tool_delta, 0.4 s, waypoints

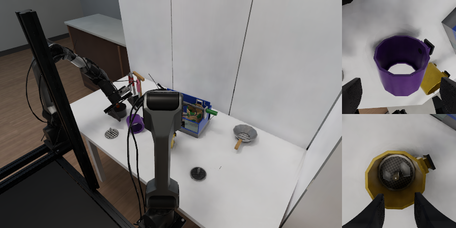R -22 671 694, 0 98 22, 100 0 -2, 35. L -218 678 843, 57 76 -31, 82 -50 29, 92. Camera 764, 0 63 78, 100 0 0

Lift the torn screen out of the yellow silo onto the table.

R506497502500501499499 L503503501499500499499
